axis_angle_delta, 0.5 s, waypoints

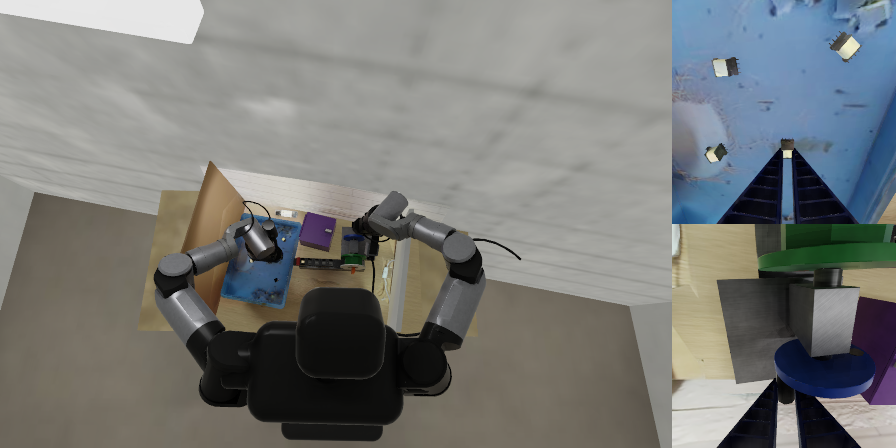R 433 -112 90, 0 17 -99, 2 99 17, 17. L 334 236 19, -1 0 -100, -6 -100 0, 10. Camera 66 -12 1362, 30 0 -95, 2 -100 1

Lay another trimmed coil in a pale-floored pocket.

right position: 0.0 0.0 0.0; rotation: 0.41 0.43 -0.81 0.1; gripper: 0.0
left position: 0.1 -0.2 3.3; rotation: -0.52 -0.16 -0.84 0.2; gripper: 0.0
